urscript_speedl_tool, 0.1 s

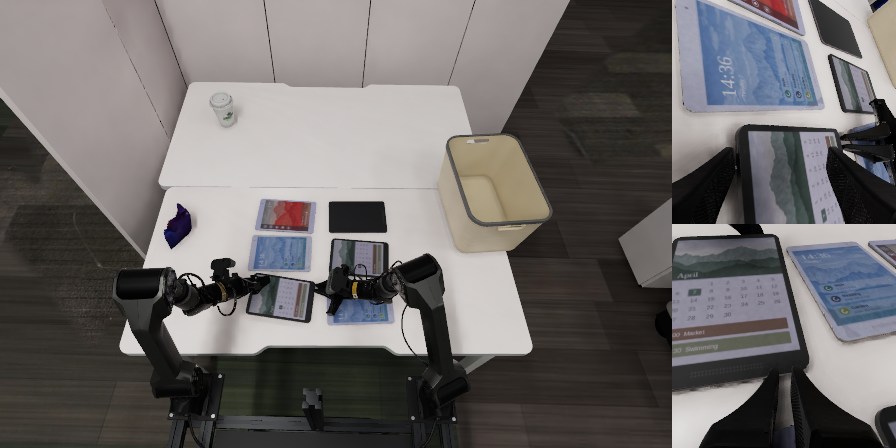R -30 1084 457, -82 52 23, 28 1 96, 8. L -212 1037 462, 61 59 52, 77 -60 -22, 71. Camera 1096, 2 84 54, 100 -2 0

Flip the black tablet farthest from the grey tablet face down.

speedl(in_tool([0.000, 0.000, 0.000, 0.00, 0.00, 0.00]), a=5) # right
rq_move(233) # right
speedl(in_tool([0.006, 0.000, -0.009, -0.06, -0.02, -0.11]), a=5) # left
rq_move(77) # left
